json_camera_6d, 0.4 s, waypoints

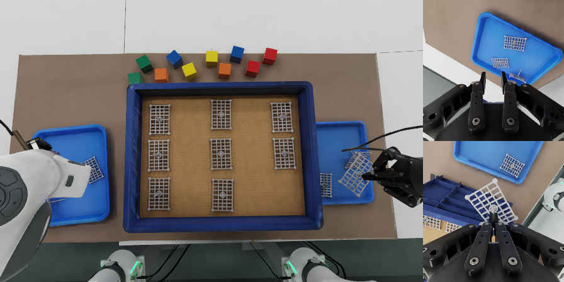R 384 86 501, -17 16 97, 37 92 -8, 4. L -407 53 545, -44 -4 90, 40 88 23, 30. Camera 868, 0 -12 -99
{"right": {"position": [0.384, 0.086, 0.501], "rotation": [0.912, -0.350, 0.215, 0.375, 0.923, -0.085], "gripper": 0.004}, "left": {"position": [-0.407, 0.053, 0.545], "rotation": [0.802, -0.466, 0.373, 0.404, 0.884, 0.235], "gripper": 0.030}}

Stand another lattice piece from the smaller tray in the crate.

{"right": {"position": [0.261, 0.111, 0.475], "rotation": [0.568, -0.773, 0.283, 0.816, 0.574, -0.072], "gripper": 0.000}, "left": {"position": [-0.536, 0.101, 0.620], "rotation": [0.730, -0.680, -0.068, 0.682, 0.718, 0.140], "gripper": 0.030}}
